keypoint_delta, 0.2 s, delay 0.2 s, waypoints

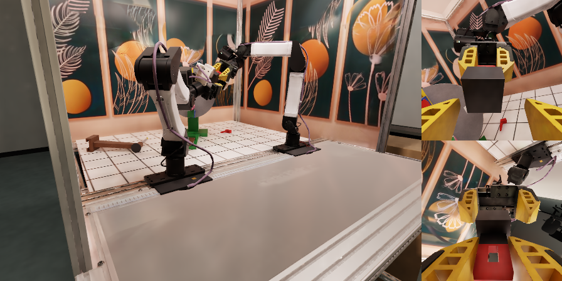R 28 -12 1058, -58 32 -75, 78 47 -41, 29. L 5 17 1026, 58 -27 77, 78 46 -43, 69. Camera 328, 0 26 96, 100 0 0

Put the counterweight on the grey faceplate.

R500500500508506496492496505 L503487506501497500493491500
